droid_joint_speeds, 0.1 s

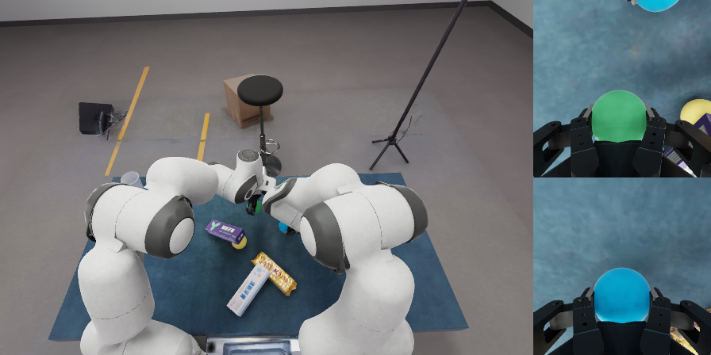R joints 4 11 10 -148 44 162 10, 443 -133 66, 8 27 -96, -99 -11 -11, 48. L joints -15 21 -11 -123 8 145 26, 518 -2 103, 3 0 -100, -97 23 -3, 49. Camera -90 -65 1069, 62 1 -79, -2 -100 -3

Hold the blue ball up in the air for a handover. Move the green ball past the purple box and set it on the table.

[-0.13, -0.16, 0.12, 0.01, 0.93, -0.25, -1.31, 0.91, 0.14, -0.32, 0.03, -0.36, -0.10, 0.07, 0.27, 0.89]
